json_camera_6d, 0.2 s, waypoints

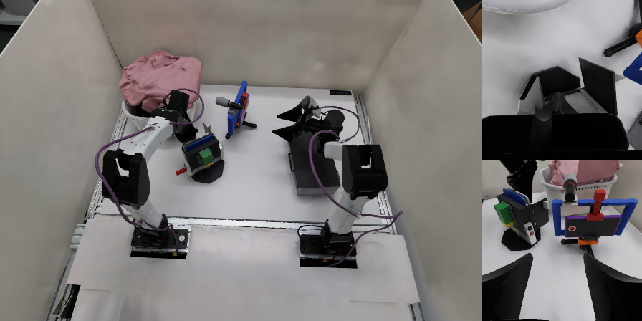R 141 -141 975, -96 -28 7, 28 -83 49, 70. L -192 -93 1025, 5 0 100, 88 -48 -4, 0. Camera 988, 2 -48 -87
{"right": {"position": [0.141, -0.141, 0.975], "rotation": [0.084, -0.483, -0.872, 0.280, -0.828, 0.486], "gripper": 0.070}, "left": {"position": [-0.192, -0.093, 1.025], "rotation": [-0.476, -0.879, 0.026, 0.878, -0.477, -0.040], "gripper": 0.000}}

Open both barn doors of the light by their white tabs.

{"right": {"position": [0.141, -0.142, 0.976], "rotation": [0.087, -0.472, -0.877, 0.273, -0.835, 0.477], "gripper": 0.070}, "left": {"position": [-0.236, -0.092, 1.001], "rotation": [-0.490, -0.871, -0.032, 0.868, -0.484, -0.111], "gripper": 0.000}}
